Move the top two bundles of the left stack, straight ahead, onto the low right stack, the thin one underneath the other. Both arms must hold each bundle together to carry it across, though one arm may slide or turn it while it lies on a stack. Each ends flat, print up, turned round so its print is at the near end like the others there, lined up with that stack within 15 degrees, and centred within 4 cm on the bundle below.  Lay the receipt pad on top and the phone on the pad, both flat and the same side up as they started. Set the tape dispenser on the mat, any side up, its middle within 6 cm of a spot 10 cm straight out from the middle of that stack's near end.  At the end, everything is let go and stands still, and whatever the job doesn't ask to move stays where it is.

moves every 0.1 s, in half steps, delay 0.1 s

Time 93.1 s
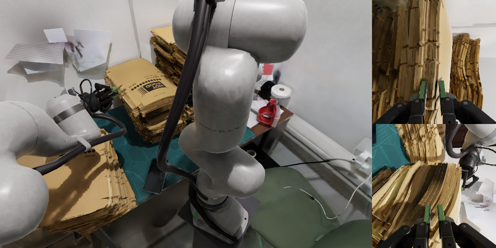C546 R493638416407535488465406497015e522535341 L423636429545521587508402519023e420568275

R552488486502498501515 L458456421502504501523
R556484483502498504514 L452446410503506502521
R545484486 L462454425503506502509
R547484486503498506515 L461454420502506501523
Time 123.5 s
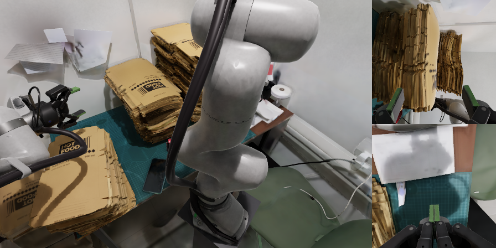C546 R571672438508600504555498417002e532537349 L406620397547520586508402518091e417547251

R555540566511502488490
R544536555509502492498
R537536549508500493498
R532532546507500495500
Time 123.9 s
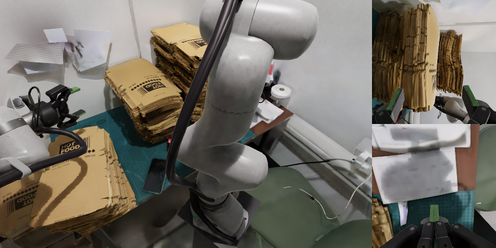C546 R579677445513599506554498416000e536540357 L406620397547520586508402518091e417547251

R527528541507500495500
R523524536507500495500
R518520533507500495500
R514518529506500497500
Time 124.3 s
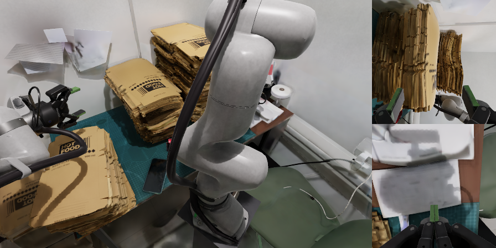C546 R584681449516598508553498415000e539542362 L406620397547520586508402518091e417547251

R510514527506498497500
R508512526506498497500
R508512526506498497500
R508512526506500497500
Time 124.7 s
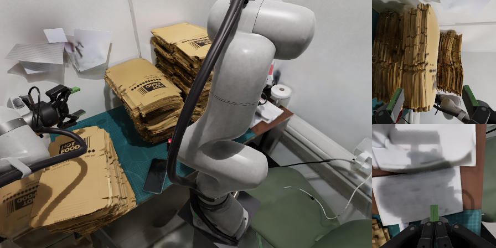C546 R586682451517598508554498416000e540544365 L406620397547520586508402518091e417547251

R503510523505500499500
R501508519505498499500
R496506516505498499500
R495502513507498500500
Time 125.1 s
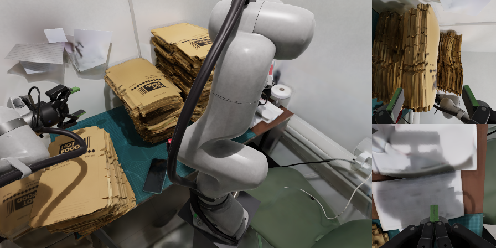C546 R587683452517598508553498415000e541545366 L406620397547520586508402518091e417547251

R495502513507498500500
R496502511505498499500
R493502508
R494502503
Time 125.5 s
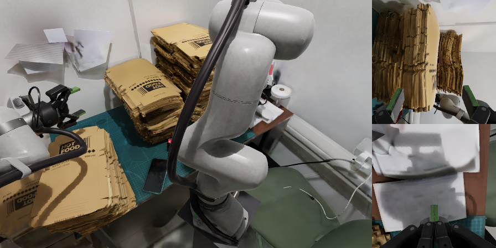C546 R587683454518598511554499416000e541545367 L406620397547520586508402518091e417547251

R495502501
R494500499
R495500497
R497500498
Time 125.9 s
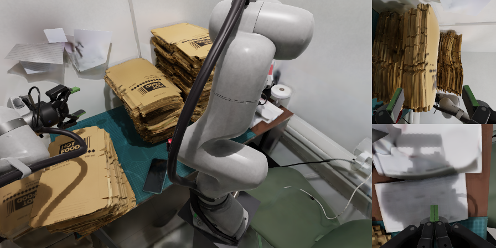C546 R586683454518598511554500416000e541545367 L406620397547520586508402518091e417547251

R498500496
hold
hold
hold
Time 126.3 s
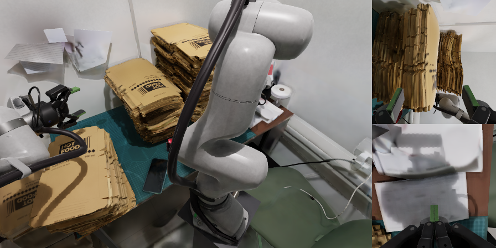C546 R586684454518598511554500416000e541545367 L406620397547520586508402518091e417547251

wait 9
R500502500
R502508501
R502512501
R502518504
R504522505
R505524507
R507528508
